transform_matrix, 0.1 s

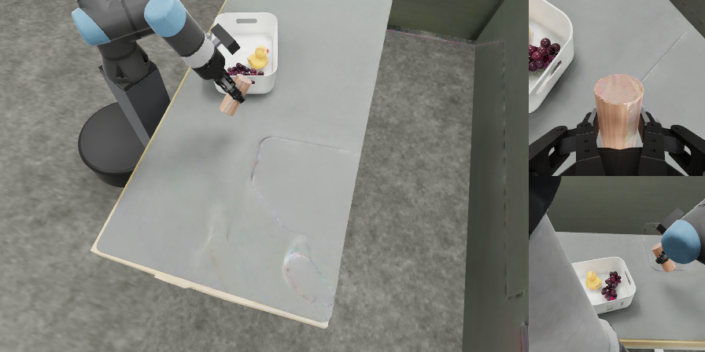R 446 76 162, 29 33 -90, 93 -30 19, 41. Camera 919 -331 885, -31 34 -89, 74 67 0
matrix: 0.211 0.935 0.286 0.446 0.896 -0.302 0.326 0.076 0.391 0.188 -0.901 0.162; gripper: 0.041

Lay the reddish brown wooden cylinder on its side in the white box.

matrix: 0.135 0.966 0.221 0.389 0.970 -0.174 0.172 0.132 0.205 0.191 -0.960 0.173; gripper: 0.001
